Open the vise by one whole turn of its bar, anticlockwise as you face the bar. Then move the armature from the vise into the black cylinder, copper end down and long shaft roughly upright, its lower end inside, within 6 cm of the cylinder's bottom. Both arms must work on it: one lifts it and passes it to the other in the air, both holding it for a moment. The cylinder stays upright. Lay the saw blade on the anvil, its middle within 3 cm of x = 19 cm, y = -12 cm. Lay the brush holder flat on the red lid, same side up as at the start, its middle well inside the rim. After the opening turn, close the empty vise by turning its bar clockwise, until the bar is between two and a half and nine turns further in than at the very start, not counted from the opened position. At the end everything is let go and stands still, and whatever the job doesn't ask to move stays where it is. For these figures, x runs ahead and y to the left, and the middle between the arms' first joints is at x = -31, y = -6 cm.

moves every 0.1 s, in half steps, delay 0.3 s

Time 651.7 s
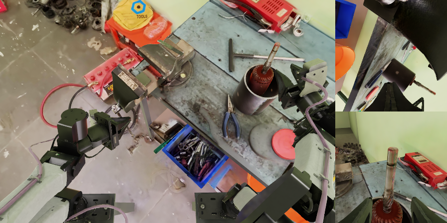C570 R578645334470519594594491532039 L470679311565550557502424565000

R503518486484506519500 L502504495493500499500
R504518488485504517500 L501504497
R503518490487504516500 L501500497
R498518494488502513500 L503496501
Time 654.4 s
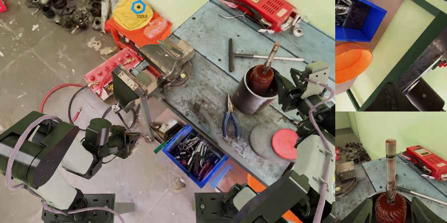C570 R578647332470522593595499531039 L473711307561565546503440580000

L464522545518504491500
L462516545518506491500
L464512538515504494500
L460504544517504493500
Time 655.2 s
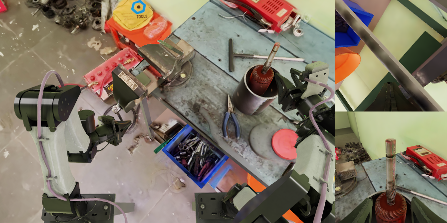C570 R578647332470522593595499531040 L463720323568552552494433574000

L439468568528508489500
L439450568532510487500
L440432565533514485500
L450404557536516483500
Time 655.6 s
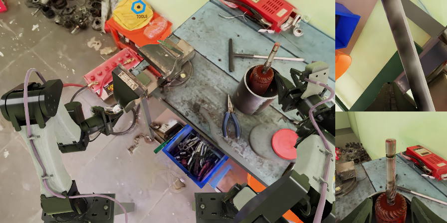C570 R578647332470522593595500531040 L454718333571543556489428568000

L455378550540518482500
L472352533538518483500
L483330522536516483500
L505328496529514486500
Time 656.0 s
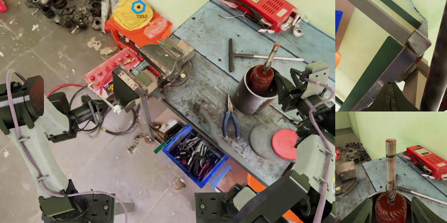C570 R578647332470522593595500531040 L446712342577530556485423562000

L524338473522512489500
L542364449513508495500
L554386435506508498500
L565420426496504506500
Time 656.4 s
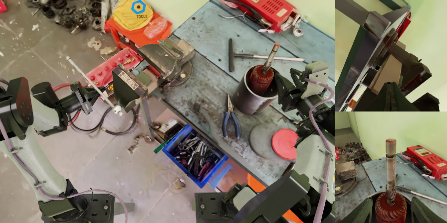C570 R578647332470522593595499531040 L443690345581517557480417552000

L568448421487500512500
L564474423482498514500
L562500419477494518500
L562524417470492523500
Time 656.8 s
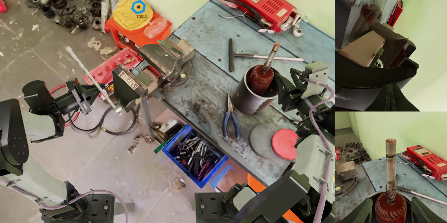C570 R578647332470522593595499531040 L450673336579518558482415550000

L560546413465490527500
L556558415464488529500
L546572421463484530500
L538590429462482528500
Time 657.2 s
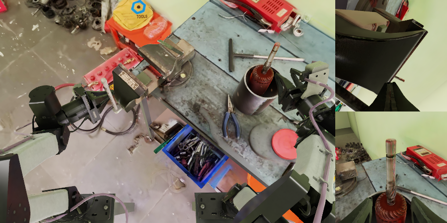C570 R578647332470522593595499531040 L461668326576528559490416553000

L529602437464482528500
L520604447467480524500
L509608458471482520500
L503608471478482515500
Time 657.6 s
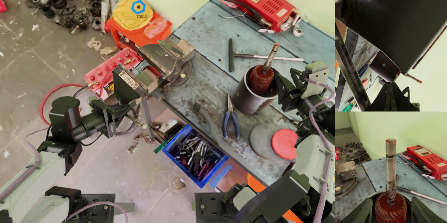C570 R578647332470522593595499531040 L473673315571543556500421561000

L498604479481484512500
L491602488487486510500
L483594500491488506500
L483578511499490503500
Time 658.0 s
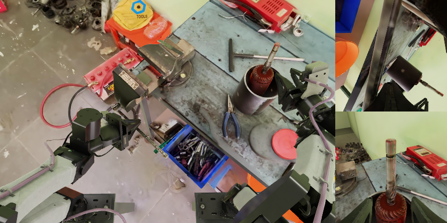C570 R578647332470522593595499531040 L477686309567554551504429570000

L476570520504490499500
L468558532509490496500
L465550538510492494500
L464538551517496493500
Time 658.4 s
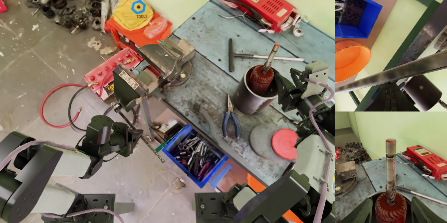C570 R578647332470522593595499531040 L477705307562563546505438578000

L463526564522498491500
L457524569523498493500
L450516574525500492500
L449506577529502491500
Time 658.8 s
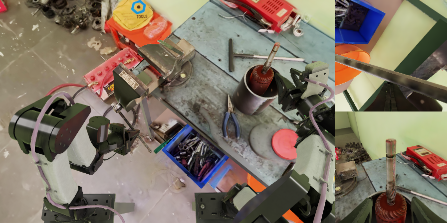C570 R578647332470522593595499531040 L472715312562562548500439579000

L448502575529504491500
L444490576530506490500
L442480575530508490500
L441476573529508491500
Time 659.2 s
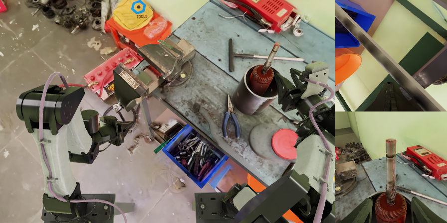C570 R578647332470522593595499531040 L464720323566554552494435575000

L442468566529510491500
L447460560528512489500
L446434558531514485500
L445412561537516485500
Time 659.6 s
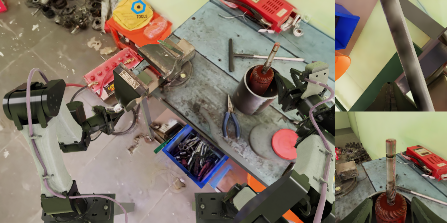C570 R578647332470522593595499531040 L454718335571542557489427568000

L454384551539518484500
L462356545543518483500
L479334528539516484500
L495326509535516484500
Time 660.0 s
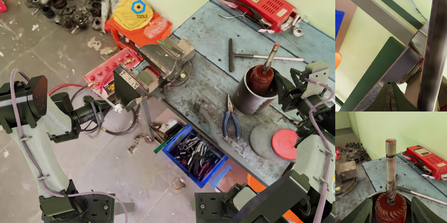C570 R578647332470522593595499531040 L448713342577531556485423563000

L518336480525512488500
L535350458516508491500
L544380444510506498500
L553404440505506502500
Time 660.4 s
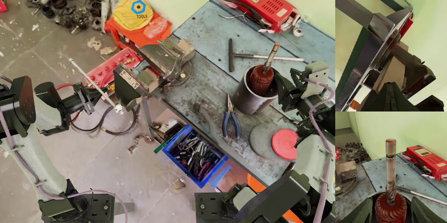C570 R578647332470522593595499531040 L444695346581518556481418554000

L561438432495504509500
L565464425486498514500
L566484422481496516500
L564506418476494520500
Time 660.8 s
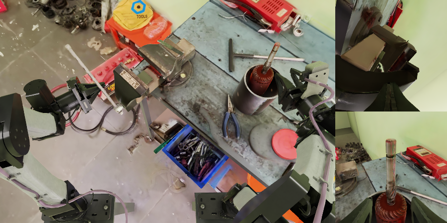C570 R578647332470522593595499531040 L450675338580516557481416550000

L559526420470490523500
L539538435471490520500
L530548445473490519500
L520556453473490517500
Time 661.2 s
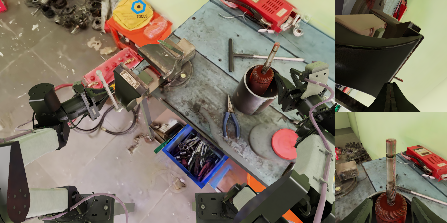C570 R578647332470522593595499531040 L460668329576526559488416552000

L520556453474490517500
L517552457478492515500
L511546463481492512500
L506542467483492511500
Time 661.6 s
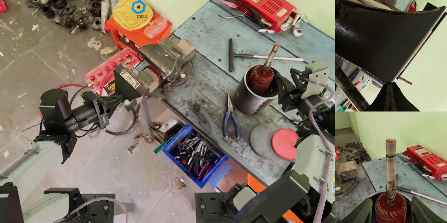C570 R578647332470522593595499531040 L466670323572536559494418557000

L505540470485492510500
L503536471485494510500
L500536474486494508500
L499534477488496507500
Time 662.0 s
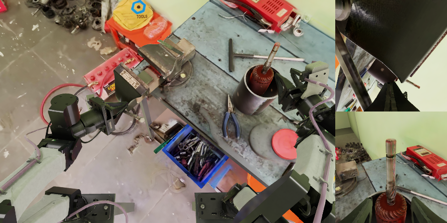C570 R578647332470522593595499531040 L469672320570541559497420560000

L501534476487498505500
L499532477489498504500
L498530479489498504500
L494528481491498504500
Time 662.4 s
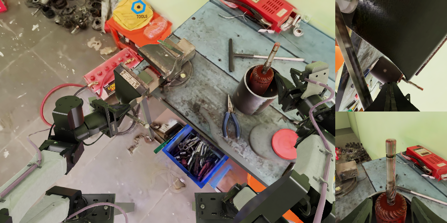C570 R578647332470522593595499531040 L470672318568544559498421561000

L495528483491498504500
L493528483491498504500
L493528483491498504500
L494526485493498503500
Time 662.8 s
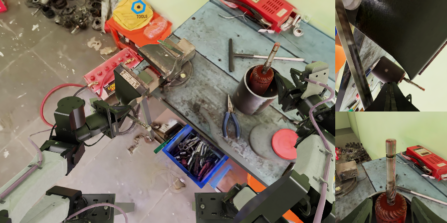C570 R578647332470522593595499531040 L471673318568544558498421562000

L496518489494498502500
L498510494
hold
hold
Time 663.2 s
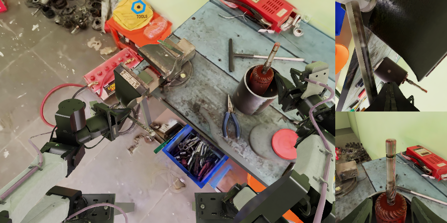C570 R578647332470522593595499531040 L470676316567547557499424564000

hold
L504512494497498503500
L509524486491496506500
L521548477488494509500
L529564471487494510500
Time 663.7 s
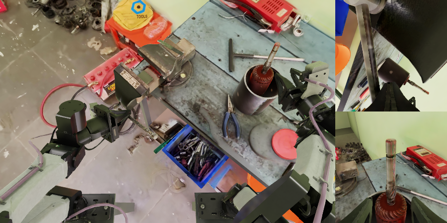C570 R578647332470522593595499531040 L470677315567548557499424565000

L528568474487494510500
L517576484487492505500
L509576501493490503500
L507566512497490499500
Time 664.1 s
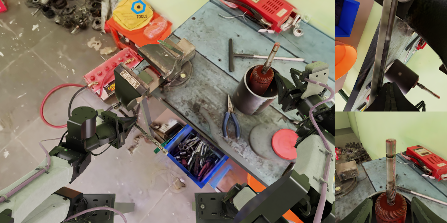C570 R578647332470522593595499531040 L475684310565554554503428569000

L499560524503492497500
L495548541510494492500
L496536549515496490500
L486530562521496487500
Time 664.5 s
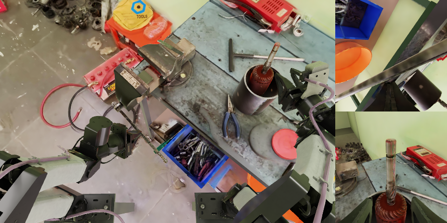C570 R578647332470522593595499531040 L476701305560565546506438578000

L483520576526498485500
L481516587530500484500
L479500603536502481500
L477490610542506481500
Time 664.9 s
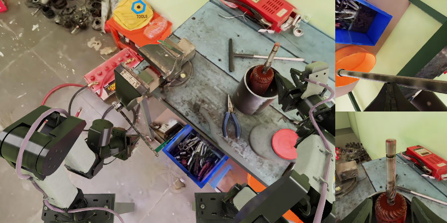C570 R578647332470522593595499531040 L472715306558568545503444582000

L477480615546508480500
L476466622550512480500
L473454625554516478500
L471446626556518480500
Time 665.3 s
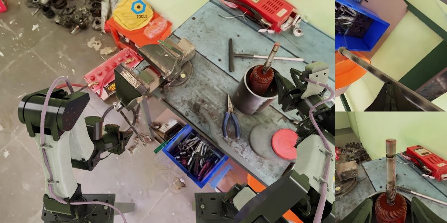C570 R578647332470522593595499531040 L463724315559565548495444583000

L472430628560522478500
L472416623562524477500
L469410616560526478500
L458410590551522482500
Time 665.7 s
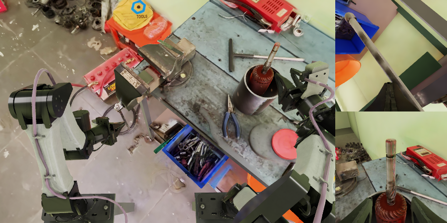C570 R578647332470522593595499531040 L455726325562558553488440579000

L457408575547520483500
L470416559542518487500
L473398556543518489500
L473382556546518490500
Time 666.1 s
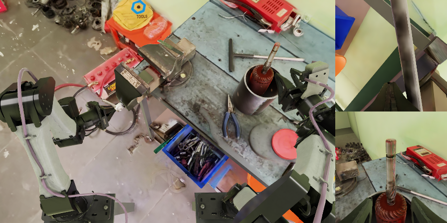C570 R578647332470522593595499531040 L450718338572540557485428568000

L473368556548518490500
L480352547549518489500
L491346532545518488500
L499350520540518488500
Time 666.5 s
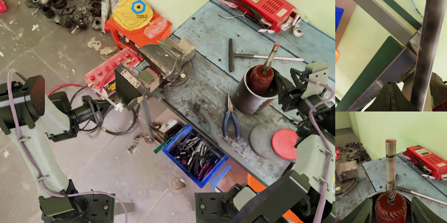C570 R578647332470522593595499531040 L446710343577529556483425563000

R506502500497504503500 L513352501535518490500
R514506499493508505500 L524360484529516493500
R519508499491510506500 L527372476526514494500
R542514498488518507500 L540384465523514497500
